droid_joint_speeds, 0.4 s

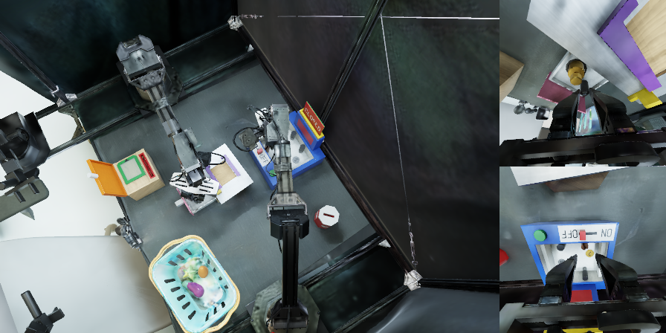R joints -28 49 -53 6 95 -116, 246 33 109, -10 0 -99, 1 100 0, 35. L joints -3 23 3 -10 54 -137, -69 -7 66, -14 -15 -98, 73 -68 0, 18. Camera -33 -301 1193, 15 26 -95, 86 -50 0

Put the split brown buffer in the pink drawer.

[0.01, -0.01, 0.15, 0.00, -0.15, 0.00, 0.45, 0.00, 0.00, 0.00, 0.00, 0.00, 0.00, 0.78]
